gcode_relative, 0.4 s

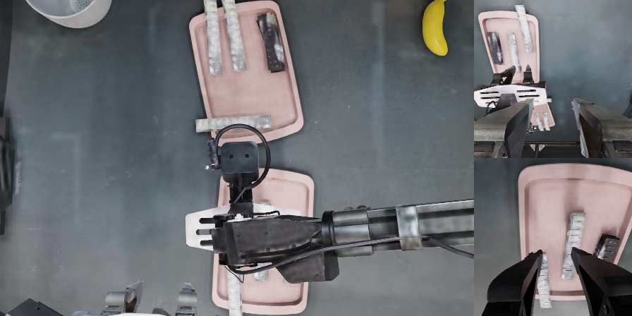R -74 1 51, 0 -1 -100, 5 -100 1, 30. L -132 92 236, 24 -1 -97, 0 100 -1, 46. Camera -8 -11 854, 5 3 -100, 2 -100 -3

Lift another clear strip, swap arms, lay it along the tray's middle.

T1 G91 G1 X-58.8 Y10.9 Z-5.6 A0.3 B-0.1 C1.1 S29.6
T2 G91 G1 X2.6 Y16.8 Z24.6 A0.2 B-1.0 C0.5 S45.8
